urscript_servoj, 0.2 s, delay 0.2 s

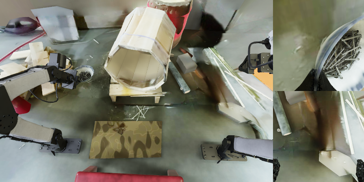R joints -13 76 98 -83 -7 -11, 276 -436 320, 48 2 -88, 1 -100 -2, 94. L joints -1 87 52 -28 5 -81, 350 379 85, 44 -10 -89, 88 -18 45, 6. Camera -85 4 732, 51 4 -86, 4 -100 -2
servoj([-0.2214, 1.3310, 1.7055, -1.4536, -0.1203, -0.1943]) # right
rq_move(0) # right
servoj([-0.0133, 1.5266, 0.9131, -0.4965, 0.0867, -1.4102]) # left
rq_move(240) # left

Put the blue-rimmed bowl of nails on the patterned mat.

servoj([-0.0109, 1.5162, 0.9209, -0.4631, 0.0967, -1.4026]) # left
rq_move(255) # left
